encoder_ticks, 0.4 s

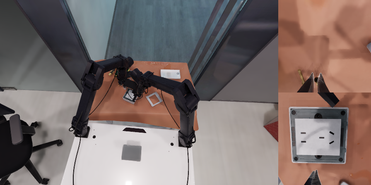R joints 48 109 77 -41 -4 -22, 270 5 86, 8 24 -97, 94 -35 -1, 0. L joints -26 132 100 -62 -5 36, 374 130 23, -7 13 -99, -89 -45 1, 5. Camera -177 -40 979, 46 3 -89, 9 -100 1
2590,3292,2922,1577,1997,1800,0,1748,3549,3182,1347,1989,2456,5

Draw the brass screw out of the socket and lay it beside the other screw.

2590,3292,2921,1578,1997,1800,0,1748,3552,3182,1356,1982,2456,0
